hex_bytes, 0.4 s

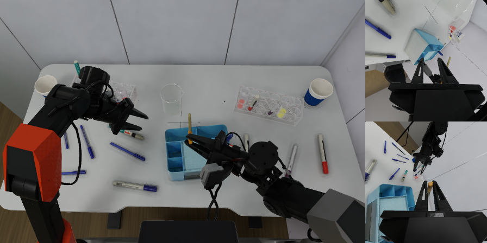R 14 604 257, -88 5 46, 22 -83 51, 11. L -125 683 343, 70 71 7, 54 -60 59, 32. Camera 853, -1 89 45, 100 1 0

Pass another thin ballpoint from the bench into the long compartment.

79E88577B75559EA81FFF9335FC830A3C99F5EFADE
